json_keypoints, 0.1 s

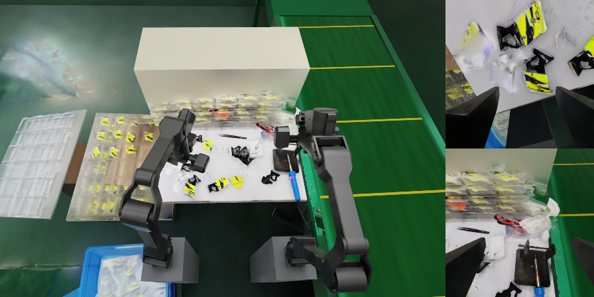R 352 -223 279, 77 2 -64, 2 -100 -1, 86. L 299 162 123, -3 1 -100, -34 -94 0, 56. Camera -87 34 933, 49 -2 -87, -1 -100 1
{"right": {"points": [259.5, -226.0, 356.2, 350.5, -170.3, 279.9, 352.9, -276.2, 279.0]}, "left": {"points": [301.9, 160.5, 242.6, 285.9, 126.2, 122.5, 311.9, 197.4, 122.7]}}

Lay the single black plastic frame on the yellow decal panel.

{"right": {"points": [259.5, -225.9, 356.3, 350.5, -170.2, 280.1, 352.9, -276.2, 279.1]}, "left": {"points": [288.0, 194.2, 252.7, 278.0, 157.2, 132.6, 291.5, 232.7, 132.8]}}
